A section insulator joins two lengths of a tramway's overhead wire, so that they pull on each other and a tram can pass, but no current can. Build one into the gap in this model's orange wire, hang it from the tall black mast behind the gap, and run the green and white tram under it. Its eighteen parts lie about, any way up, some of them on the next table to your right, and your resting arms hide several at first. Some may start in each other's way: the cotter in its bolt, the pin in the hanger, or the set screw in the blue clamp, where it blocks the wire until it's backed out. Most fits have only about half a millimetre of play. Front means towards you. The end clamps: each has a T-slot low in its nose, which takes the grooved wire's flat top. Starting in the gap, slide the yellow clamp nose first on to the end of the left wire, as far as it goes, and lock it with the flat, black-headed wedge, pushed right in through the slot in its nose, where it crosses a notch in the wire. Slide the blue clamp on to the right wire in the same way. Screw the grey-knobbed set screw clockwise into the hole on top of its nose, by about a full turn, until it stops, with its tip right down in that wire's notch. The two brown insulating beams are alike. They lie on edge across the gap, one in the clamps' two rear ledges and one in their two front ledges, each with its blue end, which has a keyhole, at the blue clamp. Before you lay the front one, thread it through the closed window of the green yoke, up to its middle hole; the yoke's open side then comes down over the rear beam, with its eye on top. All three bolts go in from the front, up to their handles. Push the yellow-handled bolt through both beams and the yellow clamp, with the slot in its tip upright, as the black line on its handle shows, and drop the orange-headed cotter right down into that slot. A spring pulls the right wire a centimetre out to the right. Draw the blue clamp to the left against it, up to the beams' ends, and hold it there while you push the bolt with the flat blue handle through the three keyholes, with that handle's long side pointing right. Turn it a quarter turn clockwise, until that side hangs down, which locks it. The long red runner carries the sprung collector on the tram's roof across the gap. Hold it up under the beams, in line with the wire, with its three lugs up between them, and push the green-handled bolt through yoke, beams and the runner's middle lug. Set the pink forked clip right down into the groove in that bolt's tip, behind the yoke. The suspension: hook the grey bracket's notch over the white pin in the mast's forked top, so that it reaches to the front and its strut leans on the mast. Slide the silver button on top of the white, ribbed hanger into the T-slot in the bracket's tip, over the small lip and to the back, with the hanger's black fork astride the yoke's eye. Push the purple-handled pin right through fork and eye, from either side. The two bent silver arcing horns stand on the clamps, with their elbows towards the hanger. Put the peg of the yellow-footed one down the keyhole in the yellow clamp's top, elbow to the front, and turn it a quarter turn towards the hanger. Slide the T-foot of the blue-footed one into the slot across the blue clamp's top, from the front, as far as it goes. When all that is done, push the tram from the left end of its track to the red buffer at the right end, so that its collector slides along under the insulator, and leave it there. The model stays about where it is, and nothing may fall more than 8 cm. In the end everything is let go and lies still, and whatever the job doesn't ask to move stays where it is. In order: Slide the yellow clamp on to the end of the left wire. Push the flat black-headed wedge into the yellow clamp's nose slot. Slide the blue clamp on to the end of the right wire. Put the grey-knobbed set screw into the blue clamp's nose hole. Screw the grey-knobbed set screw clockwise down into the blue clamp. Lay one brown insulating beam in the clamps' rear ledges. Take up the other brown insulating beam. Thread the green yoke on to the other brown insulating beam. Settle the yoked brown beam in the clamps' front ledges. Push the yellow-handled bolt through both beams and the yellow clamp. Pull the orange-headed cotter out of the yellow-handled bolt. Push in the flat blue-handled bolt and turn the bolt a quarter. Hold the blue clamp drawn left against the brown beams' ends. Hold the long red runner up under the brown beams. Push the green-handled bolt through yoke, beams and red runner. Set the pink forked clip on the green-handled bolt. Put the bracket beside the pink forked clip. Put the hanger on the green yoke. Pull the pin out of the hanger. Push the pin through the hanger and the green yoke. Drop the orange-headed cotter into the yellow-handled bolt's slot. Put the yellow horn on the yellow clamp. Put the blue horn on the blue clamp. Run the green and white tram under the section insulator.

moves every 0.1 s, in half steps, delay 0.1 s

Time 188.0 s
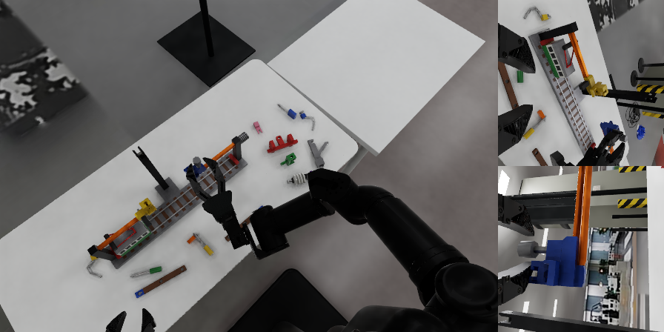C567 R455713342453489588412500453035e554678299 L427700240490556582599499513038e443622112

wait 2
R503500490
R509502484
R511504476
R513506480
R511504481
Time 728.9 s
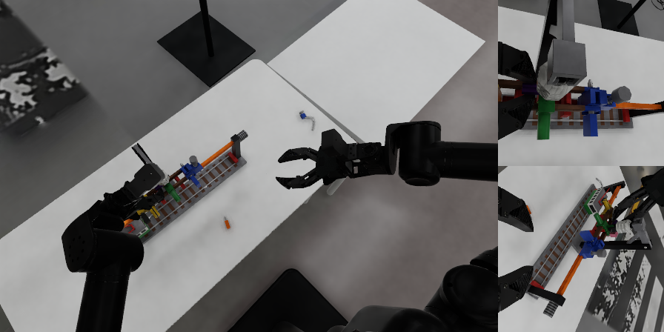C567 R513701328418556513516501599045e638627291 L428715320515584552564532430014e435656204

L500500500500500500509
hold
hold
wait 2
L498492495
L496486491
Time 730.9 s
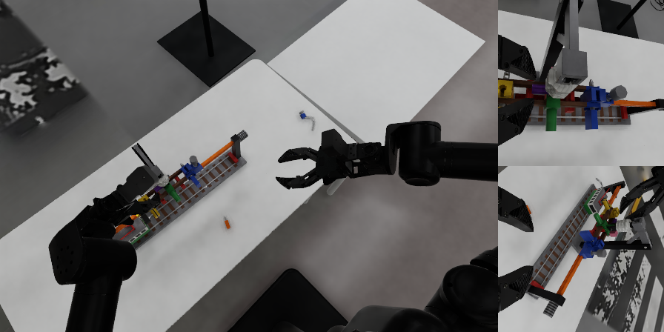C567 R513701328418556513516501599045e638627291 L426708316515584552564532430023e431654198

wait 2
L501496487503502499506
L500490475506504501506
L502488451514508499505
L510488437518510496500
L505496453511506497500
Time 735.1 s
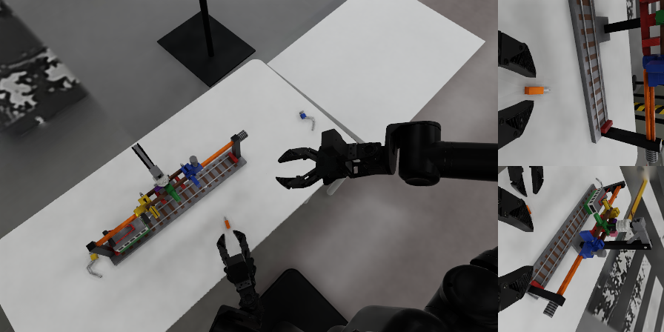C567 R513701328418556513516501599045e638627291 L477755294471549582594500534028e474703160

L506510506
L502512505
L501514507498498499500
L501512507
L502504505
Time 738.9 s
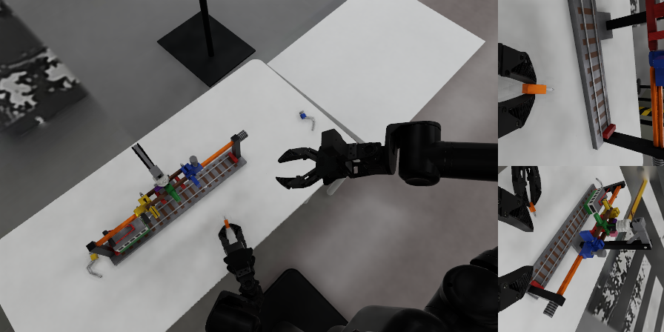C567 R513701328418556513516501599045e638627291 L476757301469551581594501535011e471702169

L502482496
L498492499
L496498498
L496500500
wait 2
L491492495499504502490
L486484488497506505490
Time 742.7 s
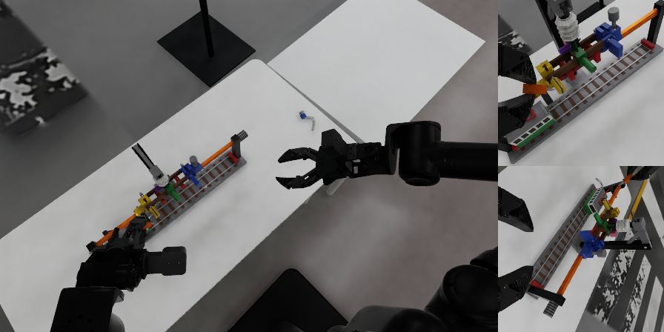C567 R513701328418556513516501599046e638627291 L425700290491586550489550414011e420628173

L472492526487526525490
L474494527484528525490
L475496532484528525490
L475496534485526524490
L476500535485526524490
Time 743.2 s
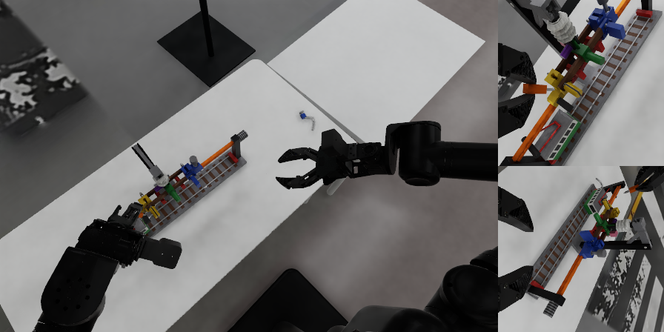C567 R513701328418556513516501599046e638627291 L421698296485589544461535415011e422623184

L477502538486526526490
L480508544486528526490
L485510549485528524490
L484516550486524522490
L484518546489520519490
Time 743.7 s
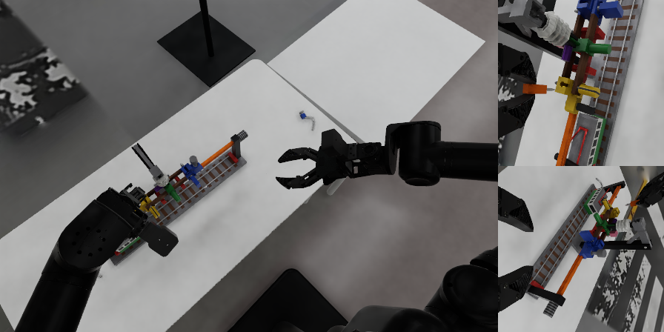C567 R513701328418556513516501599046e638627291 L417700308475590537433511427011e430620202

L487516527493512512490
L490522515493506508490
L490528515494506506490
L496528516497506505490e516526525
L494520506e507522513
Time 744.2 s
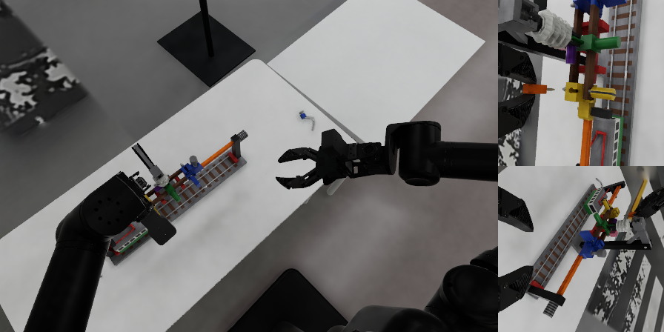C567 R513701328418556513516501599046e638627291 L414703316470589536425501434011e437621213

L499518502
L499516502
L501520503497502501490
L499520502
L498516499
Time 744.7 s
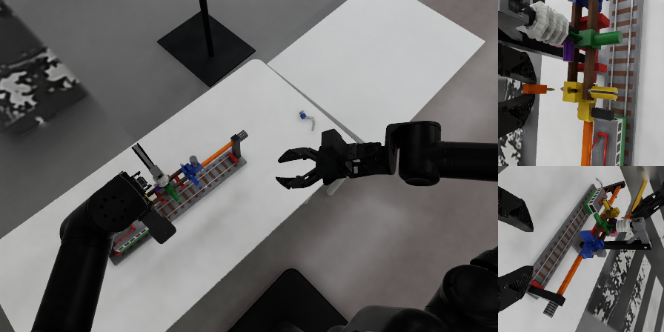C567 R513701328418556513516501599046e638627291 L414707317470588535425501434011e438624215

L496516498
L500518500e501520503
L501514498e501520503
L505510498
hold
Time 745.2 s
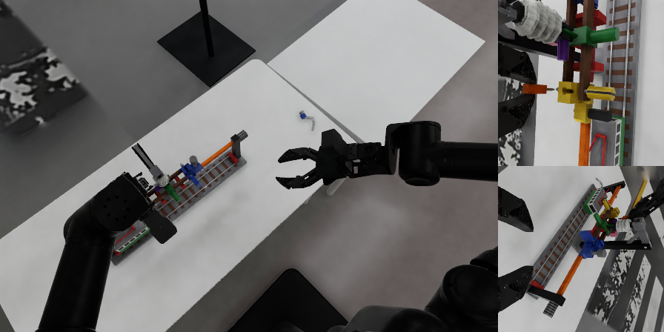C567 R513701328418556513516501599046e638627291 L414709317470589535424500435011e439627216

L497504496
L497504496
L497504496
L499504497
hold
hold
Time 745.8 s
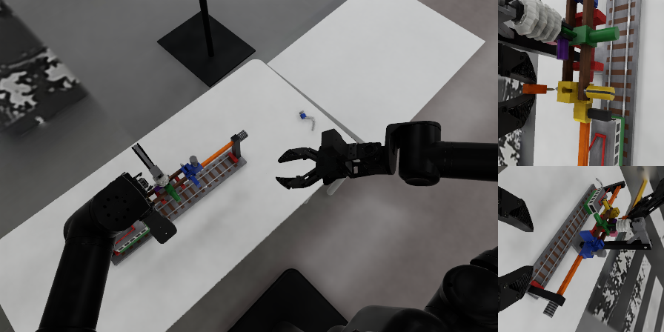C567 R513701328418556513516501599046e638627291 L413710317470589535424500435011e438627216

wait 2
L500502500501502503490
L503506499503504504490
L505508498504504505490
L505510498504506505490
L505508498
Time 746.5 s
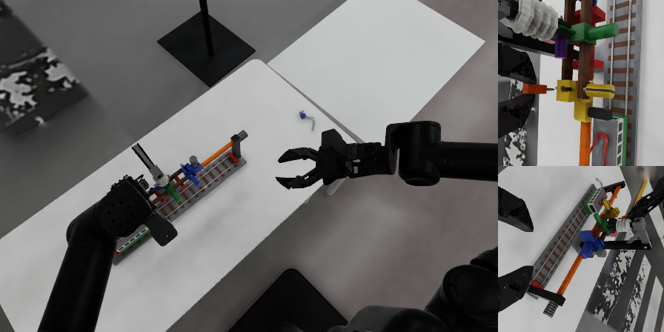C567 R513701328418556513516501599046e638627291 L413710317468587537423499436011e437627214

L504504500
hold
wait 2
L502502501
L504504502
L502504501
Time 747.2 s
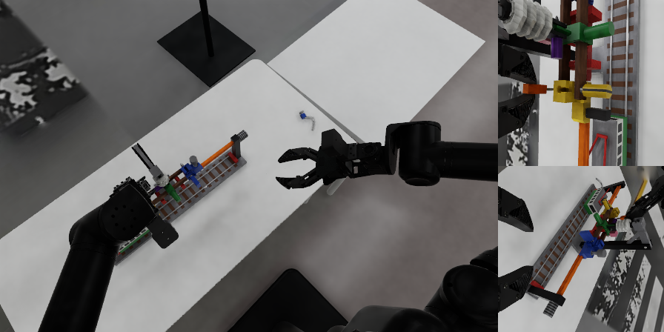C567 R513701328418556513516501599046e638627291 L414711317468587538422499437011e436628213

hold
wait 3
L502502501
L502502501499498497490
L502506501
L500508500
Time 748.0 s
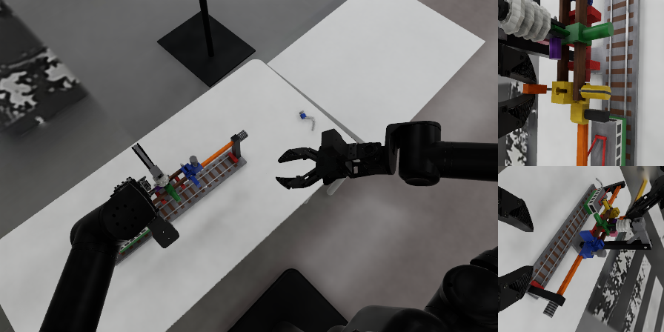C567 R513701328418556513516501599046e638627291 L414712317468587538423499437011e437628214

L503510499
L501508498
L500508500
L500506500
L500504500
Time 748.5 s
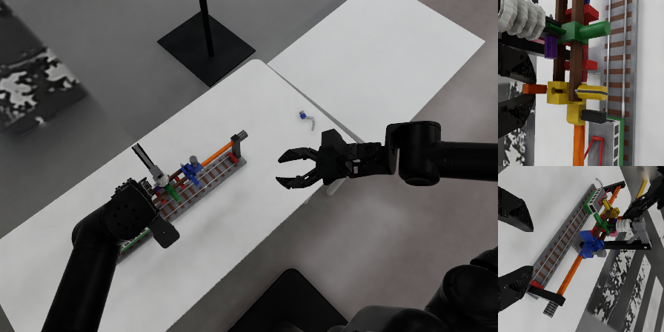C567 R513701328418556513516501599046e638627291 L414714317468587538423499437011e437629214

Le497510496
Le497510496
hold
hold
hold
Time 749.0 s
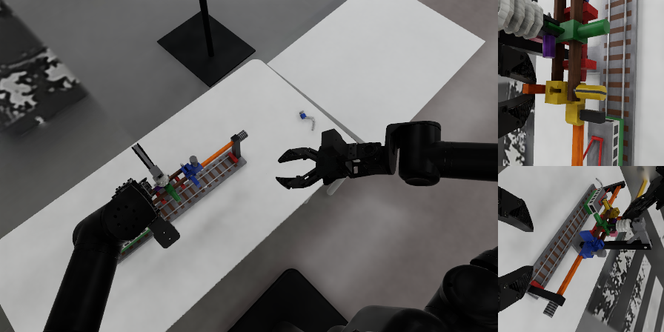C567 R513701328418556513516501599046e638627291 L414714317468587537423499437011e437630214

L500496500496500498490
L501492498496502495490
L500486500494502494490
L500480500492500493490
L501480503
L499486502
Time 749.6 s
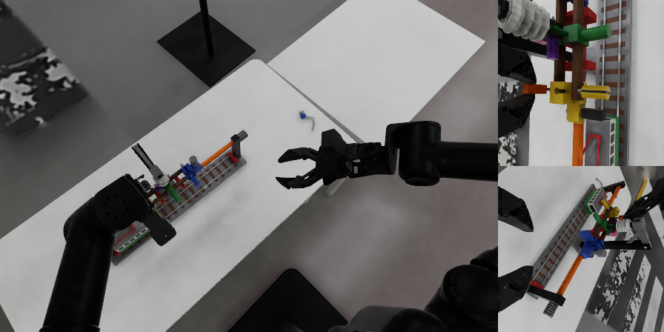C567 R513701328418556513516501599046e638627291 L415712317472590534422500437011e439629217

L497492501
L497494501
L497496501
hold
hold
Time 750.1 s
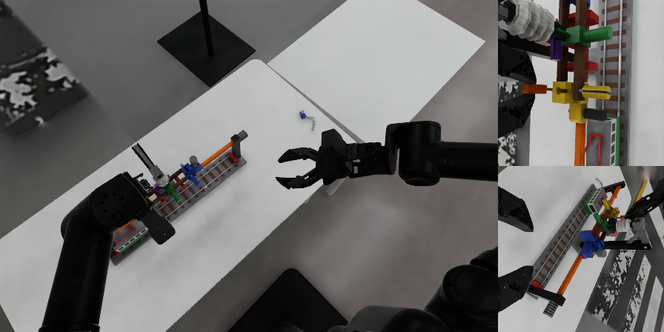C567 R513701328418556513516501599046e638627291 L414711317473590533422500437011e440628217

L500498500503500504490
L500500500506500506490
L502504496509500509490
L502506496511498513490
L509508496509500509490
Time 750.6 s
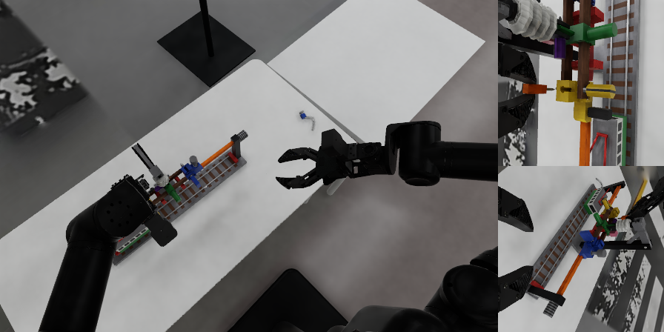C567 R513701328418556513516501599046e638627291 L413710317467587537423498436011e437628214

L509510496506500506490
L502506496
L502506496
L499504497
L499504497
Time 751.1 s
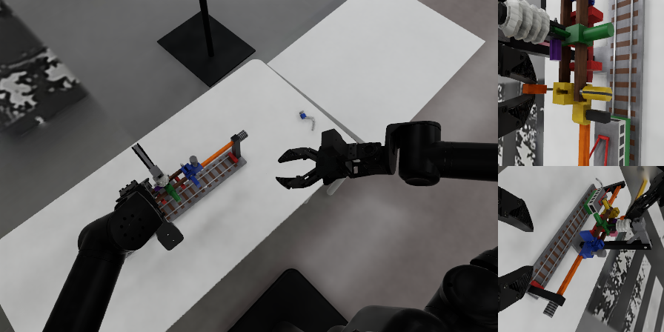C567 R513701328418556513516501599046e638627291 L415711317464584541423498436011e434629211

L499504497
L499504497
hold
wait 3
L500500500501500498490
L500502500
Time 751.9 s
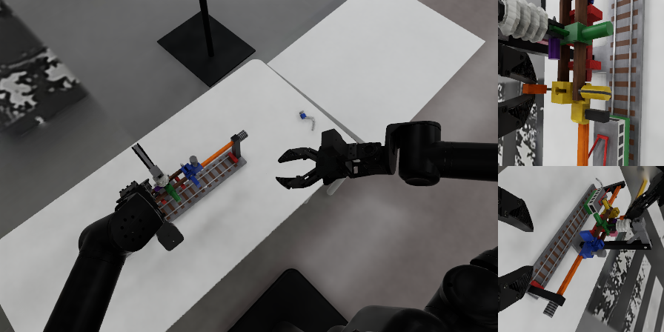C567 R513701328418556513516501599046e638627291 L415711316464584541423498436011e434630210

L500502500502500496490
hold
hold
hold
hold
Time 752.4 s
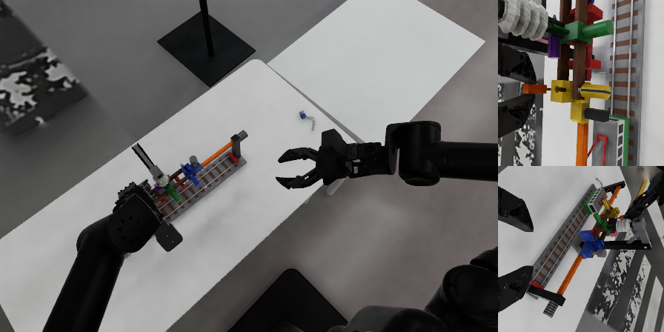C567 R513701328418556513516501599046e638627291 L414712316465584541423499436011e433630210

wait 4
L500502500499500497490
L500502500
L498502499
L504502500499500497490
L503502499
hold
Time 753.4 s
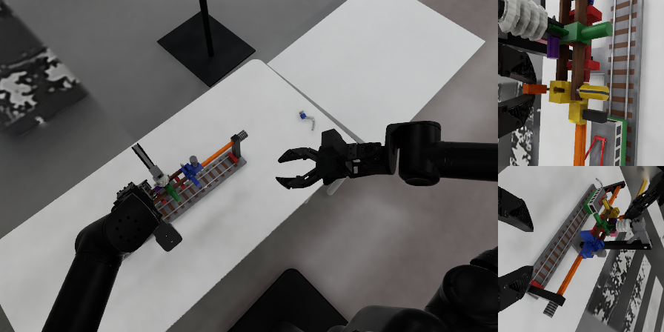C567 R513701328418556513516501599046e638627291 L414712316466585541424501436011e433630210

hold
hold
L501502503502500501490
L501504503
L502508501501500503490
L500508500
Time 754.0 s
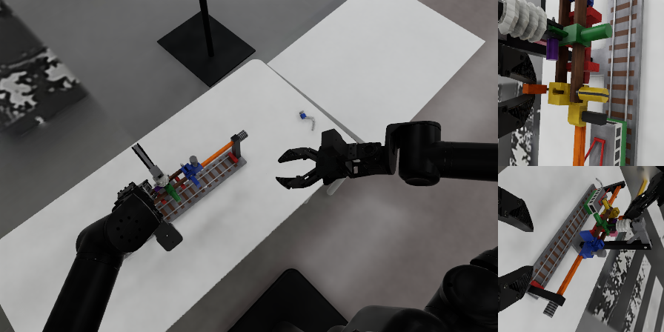C567 R513701328418556513516501599046e638627291 L415712317466584542423501436011e434630210

L501510498
L497512496
L496512498
L495510497
L495506497
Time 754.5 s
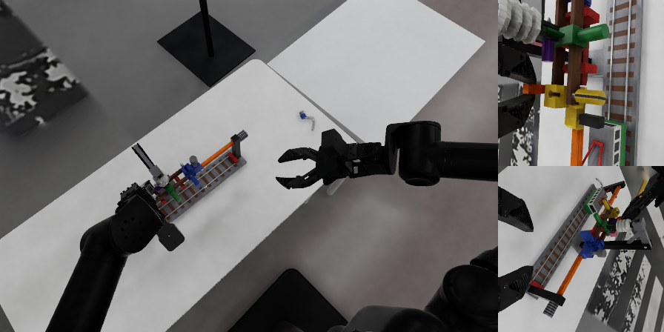C567 R513701328418556513516501599046e638627291 L416714317466584542423501436011e434631210

L495504497
L495504497
L495504497
L495502497
L495502497
L495502497
L496502498
L496502498
L496502498
L496500498
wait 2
L496498498498500499490
L495496497497500496490
L495490497497502494490
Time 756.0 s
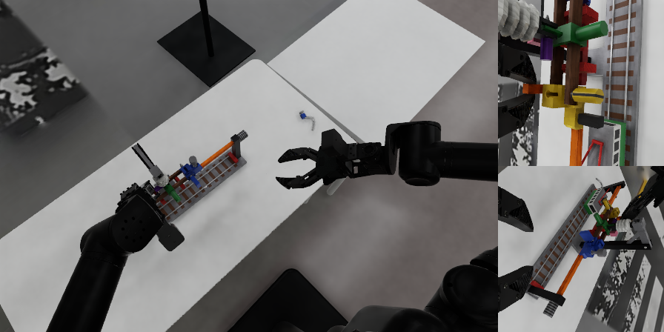C567 R513701328418556513516501599046e638627291 L415715317466585541423501436012e434631211

L491486495495502493490
L491482495496500495490
L489480499
L491480500
L492480502
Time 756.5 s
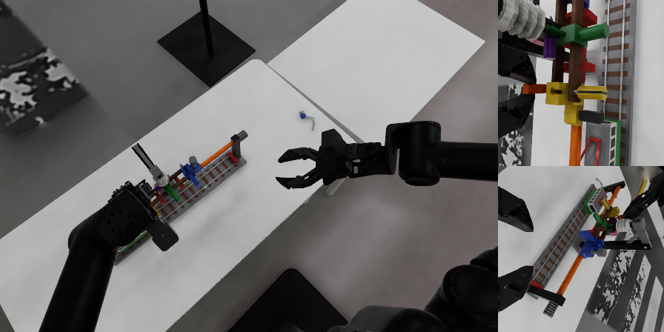C567 R513701328418556513516501599046e638627291 L415713316471587539423503437011e435630211

L495484502
L498490504
L509492509
L509492509
L510492508
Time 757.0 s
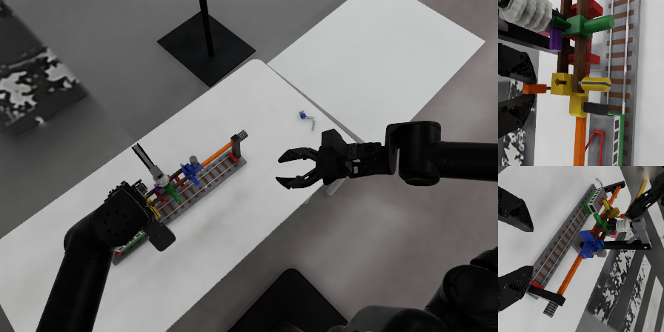C567 R513701328418556513516501599046e638627291 L412712315469587538424501435011e434629211

L510492508
L508494507
L504496505
hold
hold
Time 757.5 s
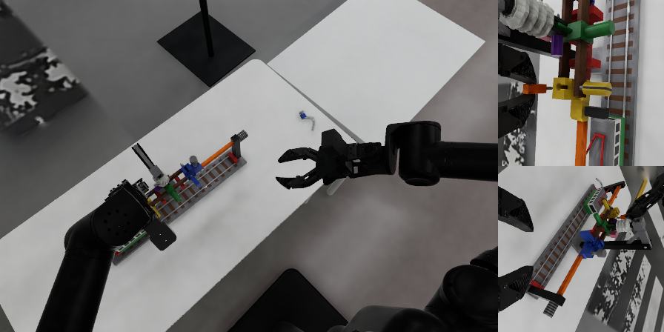C567 R513701328418556513516501599046e638627291 L413711316470587539423502436011e435629212

hold
L502502501497502496490
L502502501496504495490
L499502502494504494490
L501504503490506492490
L499504502492504493490
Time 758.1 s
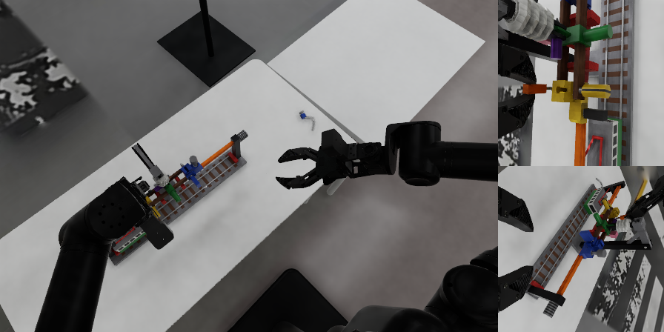C567 R513701328418556513516501599046e638627291 L415711316475589537421503439011e437628214

L495502502496502495490
L495504497
hold
L499504497
L499504497
